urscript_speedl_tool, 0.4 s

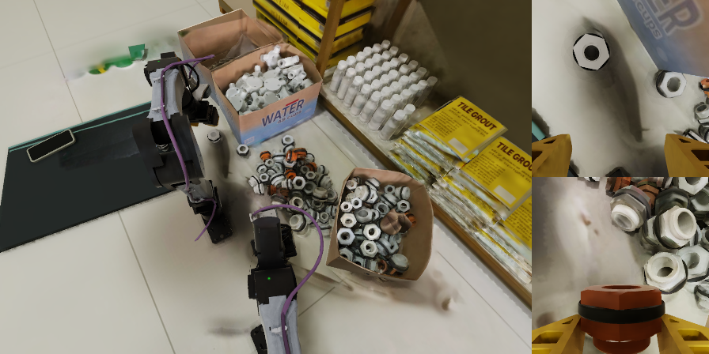R 32 667 170, 11 79 60, 95 -26 17, 42. L -196 613 522, 21 95 21, 97 -18 -15, 54. Camera 784, 1 89 47, 100 -1 0

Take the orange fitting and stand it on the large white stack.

speedl(in_tool([0.035, 0.045, -0.007, 0.36, 0.27, -0.10]), a=5) # right
rq_move(153) # right
speedl(in_tool([-0.043, 0.122, 0.013, -0.35, -0.02, 0.35]), a=5) # left
rq_move(85) # left
